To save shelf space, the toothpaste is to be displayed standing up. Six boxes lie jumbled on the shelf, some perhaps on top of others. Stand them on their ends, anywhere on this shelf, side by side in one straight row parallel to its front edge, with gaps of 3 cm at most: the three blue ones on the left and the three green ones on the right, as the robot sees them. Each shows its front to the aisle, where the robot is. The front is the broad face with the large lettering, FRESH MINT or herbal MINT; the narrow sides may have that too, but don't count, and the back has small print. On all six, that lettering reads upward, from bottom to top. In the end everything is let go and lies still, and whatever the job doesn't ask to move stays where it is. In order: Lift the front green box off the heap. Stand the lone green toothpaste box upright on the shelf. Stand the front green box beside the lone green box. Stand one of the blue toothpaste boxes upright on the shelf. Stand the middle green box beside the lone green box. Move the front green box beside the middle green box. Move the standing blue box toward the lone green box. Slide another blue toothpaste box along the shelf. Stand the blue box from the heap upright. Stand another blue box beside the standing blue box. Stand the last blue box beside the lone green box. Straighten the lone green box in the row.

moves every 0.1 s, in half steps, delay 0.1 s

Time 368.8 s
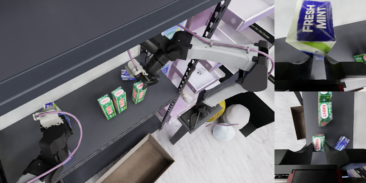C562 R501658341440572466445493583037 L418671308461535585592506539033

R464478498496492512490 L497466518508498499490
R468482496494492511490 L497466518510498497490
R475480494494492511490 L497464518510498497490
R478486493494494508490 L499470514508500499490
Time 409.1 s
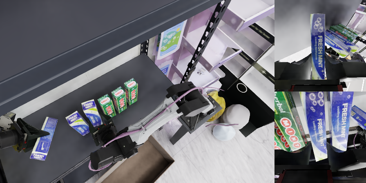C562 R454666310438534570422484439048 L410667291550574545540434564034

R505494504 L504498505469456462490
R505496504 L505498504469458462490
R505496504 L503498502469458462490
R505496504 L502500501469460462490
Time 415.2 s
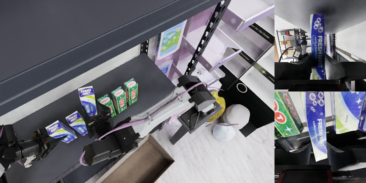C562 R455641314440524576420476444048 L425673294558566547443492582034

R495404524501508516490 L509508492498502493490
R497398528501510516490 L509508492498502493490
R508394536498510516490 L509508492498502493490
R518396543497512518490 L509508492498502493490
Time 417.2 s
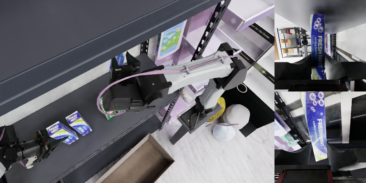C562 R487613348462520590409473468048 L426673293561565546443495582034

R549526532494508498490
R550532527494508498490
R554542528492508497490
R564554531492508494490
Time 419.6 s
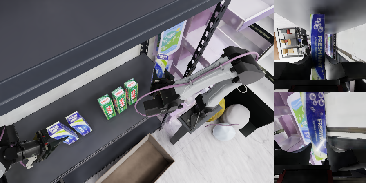C562 R526662363485534593402485489048 L426673293561565546443495582034

R504558501498502489490
R503556500498502489490
R504552501498502489490
R504550501500502490490
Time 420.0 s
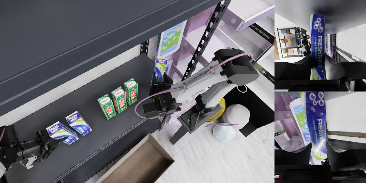C562 R525668363485534593402485490048 L426673293561565546444495582034

R506546502500502490490
R506542502500502490490
R506532502500500490531
R506524502500500490531
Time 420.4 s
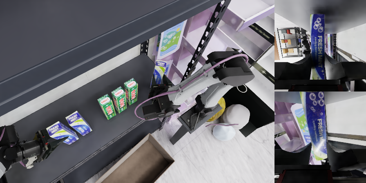C562 R525672363485534593402485490051 L426673293561565546444495582034

R506520502500500487526
R507522500497502488500
R507524500497502488500
R506526502496502489500
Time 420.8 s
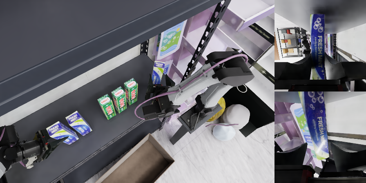C562 R525671363485533593402484490078 L426673293561565546444495582034

R506526502496502489500
R507526500496502489500
R507524500497500488500
R505522494496498492500
R504516488495494494500
R504512481494490498500
R504506475493486502500
R500504470492484504500
R500502470491482506500
R498502463491478506500
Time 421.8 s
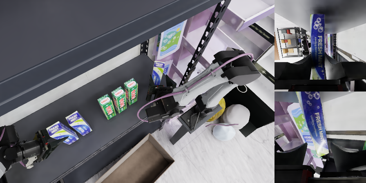C562 R525668360475533591404477482078 L426673293561565546444495582034

R500502457491474506500
R496504452490474503500
R495504454490476500500
R496504465488492489500
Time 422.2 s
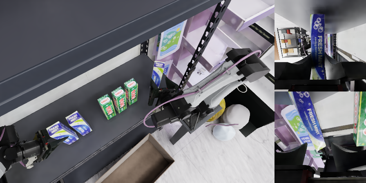C562 R524664353460533586410469470078 L426673293561565546444495582034

R498504476484506481500
R492504481480522480505
R492510484476532479505
R500518490477540478506
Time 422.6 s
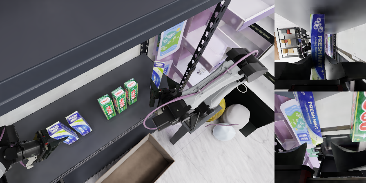C562 R524659351470538588405482475082 L426673293561565546444495582034

R506522495477546478500
R509530502479542482500
R509536504481536486500
R512536507484530485500
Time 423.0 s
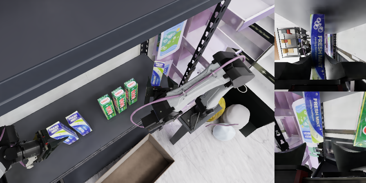C562 R524658352490544589401490494085 L426673293561565546444495582034

R512534507486526482500
R509532504489522482500
R507530500489518484500
R506528495488512489500
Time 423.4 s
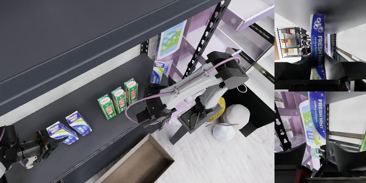C562 R524659354500546589400494503085 L426673293561565546444495582034

R506526492490510490500
R504526491492508491500
R503526492492508491500
R503526492492508491500
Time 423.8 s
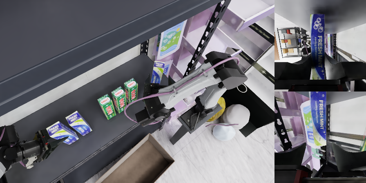C562 R525660354501546589400495503085 L426673293561565546444495582034

R503526492492508491500
R503526492492508491500
R503526492492508491500
R503526492492508491500
R503526492492508491500
R505520494493506492500
R504514495494504495500
R502506497
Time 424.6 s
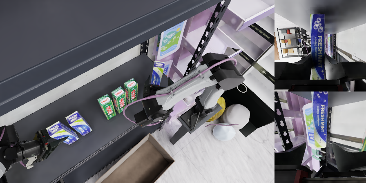C562 R525662354504549587400498506085 L426673293561565546444495582034

R501504498
hold
hold
R493518522500506500500 L500508500497500498490
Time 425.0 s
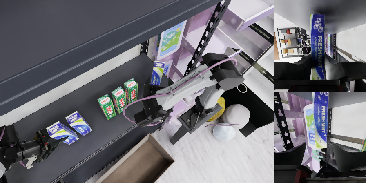C562 R525663354505549587400498507085 L426673293561565546444495582034

R488532546500510500500 L501516498495500496490
R492534554502506494500 L501520498492500497490
R500528553505496486500 L501520498492498497490
R508522543508492483500 L501518498494498498490
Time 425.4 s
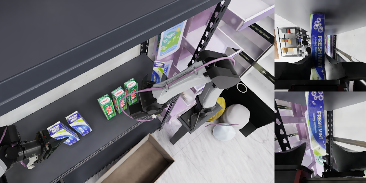C562 R523668361508552585402491515085 L426676293562565543444499583034

R511514538508490483500 L501516498494500498490
R509506532505490486500 L500514497494500498530
R510502527507492488500 L500514497496500499530
R509498522506492489500 L498512499497498500526
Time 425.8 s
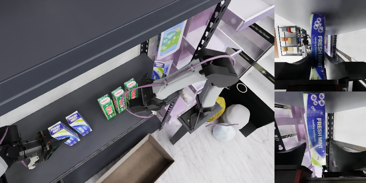C562 R523672366509551585401495514085 L427676293564564543444501583062

R510498520506492492500 L497512498
R509494514505494494460 L489504494499494504500
R510490510505494494460 L483496490502492507500
R509490504505494494460 L474484485507488510500
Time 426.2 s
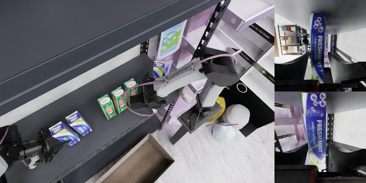C562 R524673368509551586401496513048 L427676293564563543444500583063

R508492503505496496460 L468476479512484511500
R508492503505496496460 L456470475515480514500
R508492503505496496460 L452470471515476514500
R508480503505496496460 L450474467514474515500
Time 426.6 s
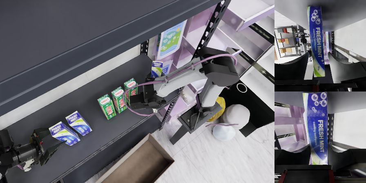C562 R524673368509551586401497513046 L422668291557561555438489578063

R508468503505496496490 L449482462511472516500
R508450503504496498490 L467524458493474510500
R500438503506496502490 L482560457478478503500
R493434502505496506490 L491584458466482499500
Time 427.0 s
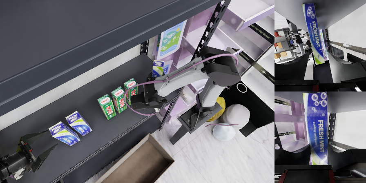C562 R526670368512551585401502513046 L419666285550560562432483571063

R492448504507496508490 L486568472472482501500
R493464502505496506490 L484558475475484504500
R495472504506496505490 L485556474475484504500
R495474504506496505490 L486558472475484504500
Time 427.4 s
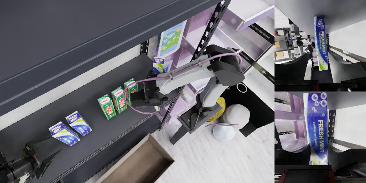C562 R525666368511551585401500513046 L420673282549565558429491570063

R495474504506496505490 L485554474476484505500
R495474504506496505490 L485548476479486504500
R495474504506496505490 L486544479481486506500
R495474504506496505490 L486542479481486506500
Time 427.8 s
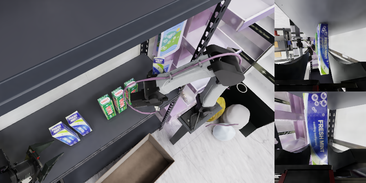C562 R525666368511551585401500513046 L420677280549568555428496569063

R495474504506496505490 L487542478479486504500
R496478505508496503490 L487540478482488504500
R498482503506496502490 L487536480484490505500
R498488503506496499490 L486532485486490505500
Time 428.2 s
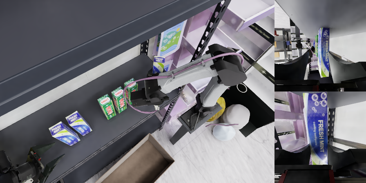C562 R525664368509551586401498512046 L420680278548570553427499568063

R499492502 L485528486488490506500
R499494502 L485528486486490505500
R499494502 L485526486486490505500
R499494502 L484526488488490506500
R499494502 L484526488488490506500
R499494502 L484526488488490506500
R499494502 L484526488488490506500
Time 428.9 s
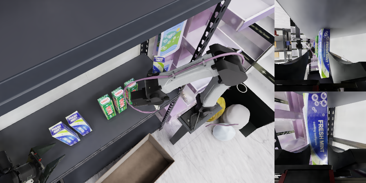C562 R525664368509550586401498512046 L420680278548570553427499568063

R499496502 L484526488488490506500
L485526486488490506500
L485526486488490506500
L487520490491492506500
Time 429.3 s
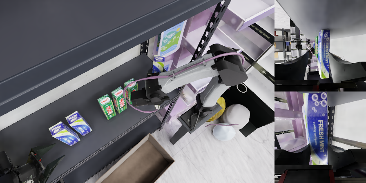C562 R524663369509549587401498511046 L420681277547571552426500567063

L488516493492494504500
L489514492492494504500
L488514493494494505500
L489514494494494505500
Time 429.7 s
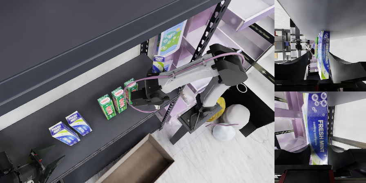C562 R524663369509549587401498511046 L420681277547572551426501567063

L489514494494494505500
L489514494494494505500
L489514494495494504500
L490514493495494504500
L490514493495494504500
L490514493495494504500
L490512493495494504500
L490512493495494504500
L490512493495494504500
R498474489499492502490 L490512493495494504500
R494446478498486503490 L490512493495494504500
R494446481498486503490 L492510494495496504500
R482438477497484508490 L494506498
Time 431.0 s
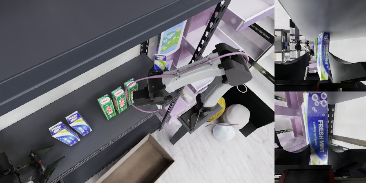C562 R525658367504549587400497506046 L419683276545573551424501565063

R479428472497480508490 L496504499
R475414466496476509490 L497502500
R479438474496484509490
R479440474495482506490
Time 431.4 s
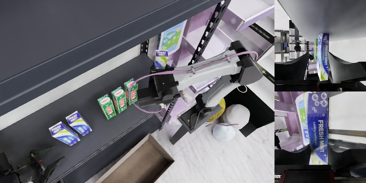C562 R523646363493550586400493496046 L419683276545574551424501565063

R478436469495480504490
R476418462494474508490
R480436470493482510490
R480440467492480507490
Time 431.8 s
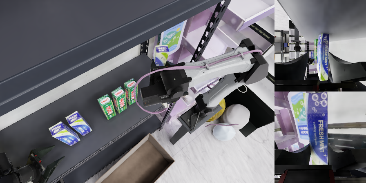C562 R521636359482551584402490485046 L419683276544574551424501565063

R476440459495476504490
R471428448492472507490
R479446462492480507490
R471458456491480506490
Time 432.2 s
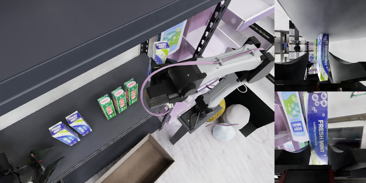C562 R518626353470551581405487473046 L418683276544574551424501565063

R462466444490478503490
R451464428490472503490
R461482446494480498490
R456504445495484494490
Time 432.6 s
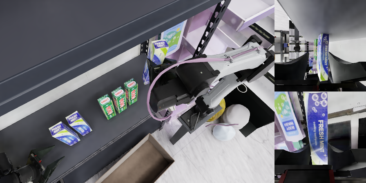C562 R513620345459551575409482462046 L418683276544574551424501565063

R448516436493486492490
R436520422493484492490
R453518440494490495490
R454524445492492497490
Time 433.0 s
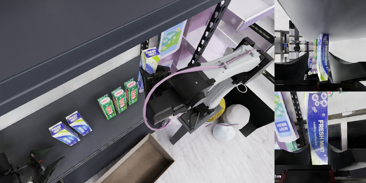C562 R506622336455553572412487455046 L418683276544574551424501565063

R449530442491494498490
R437538430491492498490
R452534444494494498490
R452536447494496498490
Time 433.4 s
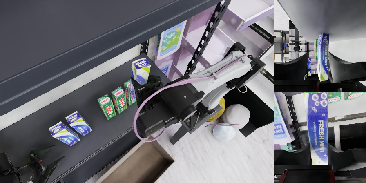C562 R499626328453554570413488452046 L418683276544574551424501565063

R447538448496498499490
R436548439
R450542453
R452542457494498501490
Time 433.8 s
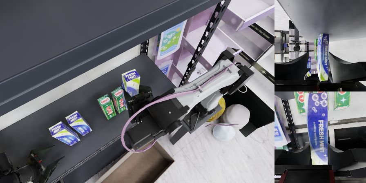C562 R491633322453554570414490451046 L418683276544574551424501565063

R448542453495498504490
R438552446497496500490
R451544456
R452546457
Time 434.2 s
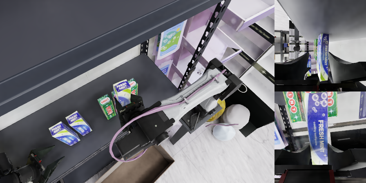C562 R484640316452554569414488450046 L418683276544574551424501565063

R449546454500496500490
R440556447502496501490
R454548458504496498490
R454548458504494498490
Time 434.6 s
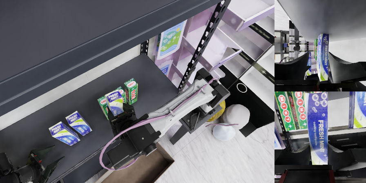C562 R477648311452554569415489449046 L418683276544574551424501565063

R454546455503494502490
R450548453503494502490
R458550456504494498490
R461542466504494498490
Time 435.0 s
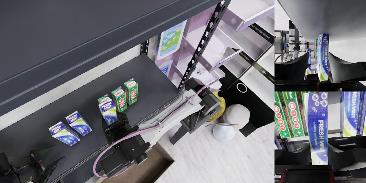C562 R471655306450553569416489447046 L418683276544574551424501565063

R464532471503494500490
R468528476502494501490
R473526480
R476524482
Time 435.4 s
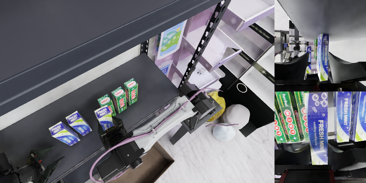C562 R467658304448552567417488445046 L418683276544574551424501565063

R478526486504496498490
R476526485
R478524486
R478528489505498496490
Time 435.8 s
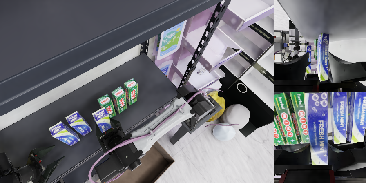C562 R465660302447551567418488444046 L418683276544574551424501565063

R481524488
R484516491
R486508492
R487508490
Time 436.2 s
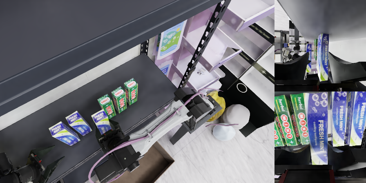C562 R464662302447551568418490443046 L418683276544574551424501565063

R487508490
R487508490
R487508490
R489508492
R489510492
R488510493
R488510493
R489510492
R489510492
R489510492
R489510492
R489510492
R489510492
R489510492
R492508494
R495506496
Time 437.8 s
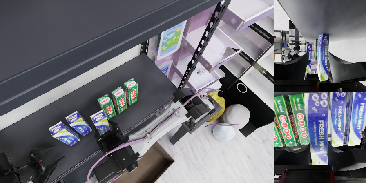C562 R463663301447551568418490443046 L418683276544574551424501565063

R497500498
hold
hold
hold
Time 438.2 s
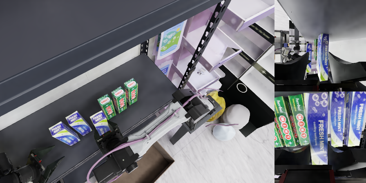C562 R463663301447551568418490443046 L418683276544574551424501565063

hold
hold
hold
hold
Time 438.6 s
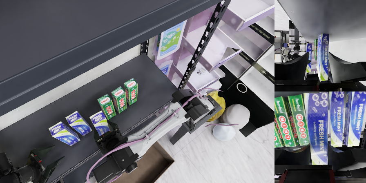C562 R463663301447551567418490443046 L418683276544574551424501565063

hold
R493502510
R486502519
R478502529
R474504545
R474508555504500495490
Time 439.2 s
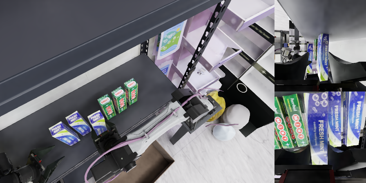C562 R459662303445550566419485443046 L418683276544574551424501565063

R479510554506498492490
R490508540504496491490
R493504532504496491490
R495500526502496494490
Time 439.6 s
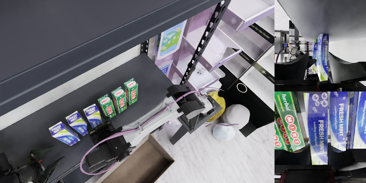C562 R454665309445549568419488443046 L418683276544574551424501565063

R495500526
R498500529
R502498521
R504502518499498494490
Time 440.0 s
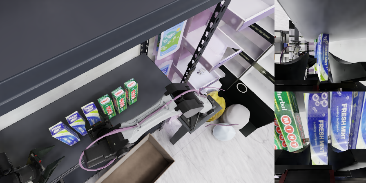C562 R452666312446548569419489443046 L418683276544574551424501565063

R504504515496498495490
R501508518496498495490
R501510518496498495490
R504510515498498493490
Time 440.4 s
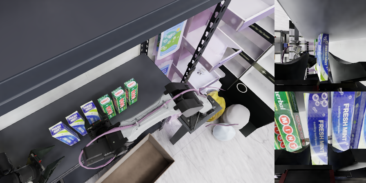C562 R451666313446548569419489443046 L418683276544574551424501565063

R506508509498498493490
R507508508496498495490
R507508508
R507508508
R507508508
R507508508
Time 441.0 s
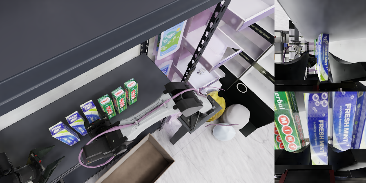C562 R451666314446549569419491442046 L418683276544574551424501565063

R505504506
R505496504
R502488501
R503486500
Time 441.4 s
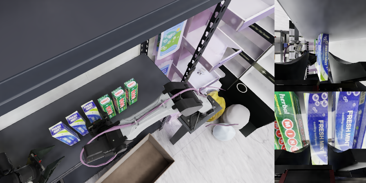C562 R452669314447551568419493442046 L418683276544574551424501565063

R502484501
R502484501
R502484501
R502484501
R502484501
R502484501
R502484501
R502486501
R502492501
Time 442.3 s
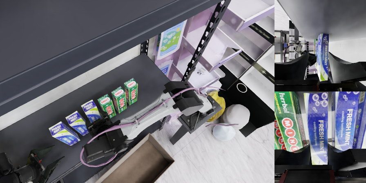C562 R452667314446551568419491442045 L418683276544574551424501565063

hold
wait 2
R498516499502500497490
R498530499504500495490
R498538499503500492490
